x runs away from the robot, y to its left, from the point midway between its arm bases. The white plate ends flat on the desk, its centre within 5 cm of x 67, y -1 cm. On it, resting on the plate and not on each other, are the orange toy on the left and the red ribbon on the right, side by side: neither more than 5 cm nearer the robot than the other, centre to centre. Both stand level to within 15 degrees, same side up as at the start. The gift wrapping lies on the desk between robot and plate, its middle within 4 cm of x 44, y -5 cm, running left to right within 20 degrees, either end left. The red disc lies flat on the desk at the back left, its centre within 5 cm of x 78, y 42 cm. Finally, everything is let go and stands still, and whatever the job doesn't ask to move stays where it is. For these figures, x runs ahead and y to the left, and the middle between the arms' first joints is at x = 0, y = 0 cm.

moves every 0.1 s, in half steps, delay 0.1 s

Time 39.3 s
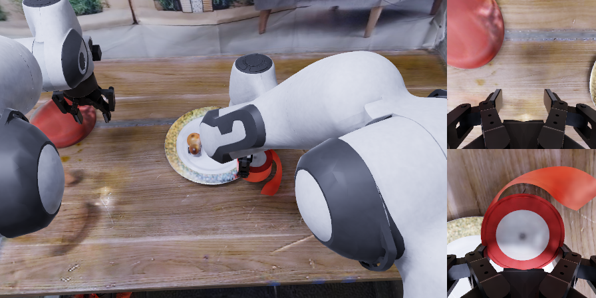C555 R510713390500600500485500401077e539581299 L418692405500600500600500506056e430582296

R444502567498506500490
R449504563
R453504560498504500490
R461502550
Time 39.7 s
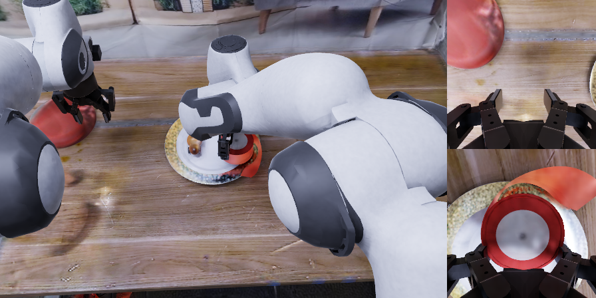C555 R499713403501600500482500402077e535591306 L418692405500600500600500506056e430582296

R466500544500504500490
R476502531
R483504523
R493502510
